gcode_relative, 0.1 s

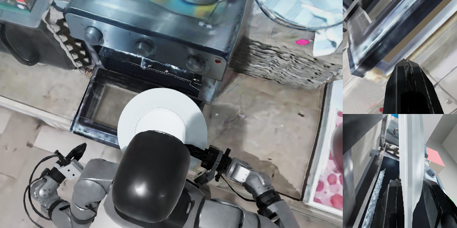R 157 -18 102, 13 99 1, -38 4 92, 22. L 72 284 -3, 93 -25 -27, -36 -71 -61, 0. Camera -3 -33 950, 27 9 -96, 32 -95 0

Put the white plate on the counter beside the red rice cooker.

T1 G91 G1 X-3.8 Y-10.8 Z1.2 A1.0 B-0.9 C-1.5 S0.0
